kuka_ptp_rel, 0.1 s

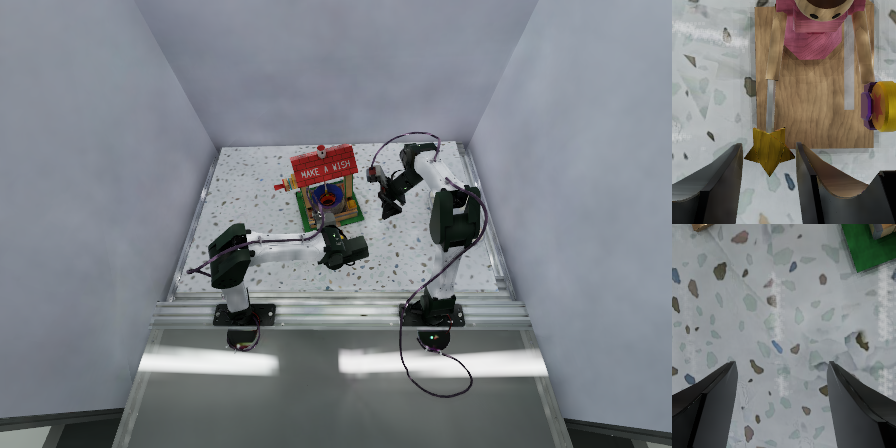R joints 8 111 96 -79 -42 -75, 324 -164 129, -15 67 -73, 97 -6 -25, 51. L joints -72 103 74 -62 -45 -86, 191 30 86, 66 22 -71, 27 -96 -4, 29. Camera -208 -47 932, 51 5 -86, 1 -100 -5

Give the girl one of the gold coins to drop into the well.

R: PTP_REL {A1 -1.27, A2 0.52, A3 4.09, A4 -1.41, A5 4.80, A6 5.16}
R: GRIP(52.4)
L: PTP_REL {A1 0.06, A2 0.01, A3 0.01, A4 0.06, A5 0.00, A6 0.09}
L: GRIP(25.2)
